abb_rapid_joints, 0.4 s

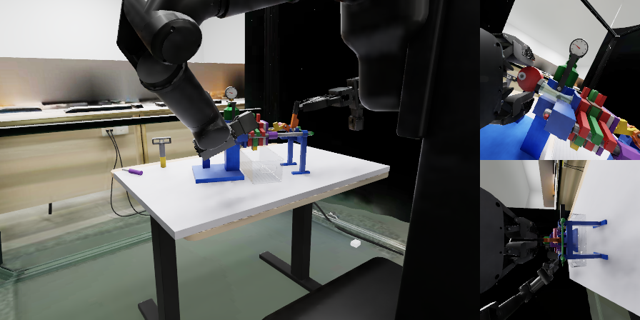R joints 81 -102 -32 -128 130 28 -1, 318 -66 212, 38 90 -22, -92 39 0, 7. L joints -31 73 -79 -115 -6 8 45, 464 217 150, 92 -39 -1, -16 -37 -91, 64. Camera -407 690 313, 79 -55 -26, -57 -82 0
T_ROB_R: MoveAbsJ [80.8,-102.4,-32.4,-128.3,130.2,28.0,-1.4], vmax, fine, tool0;
T_ROB_R: g_MoveTo 7.2;
T_ROB_L: MoveAbsJ [-30.6,73.3,-79.2,-114.8,-5.8,8.2,44.7], vmax, fine, tool0;
T_ROB_L: g_MoveTo 63.8;

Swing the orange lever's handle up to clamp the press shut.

T_ROB_R: MoveAbsJ [80.5,-105.0,-33.2,-129.1,128.7,26.5,0.8], vmax, fine, tool0;
T_ROB_R: g_MoveTo 6.5;
T_ROB_L: g_MoveTo 60.9;
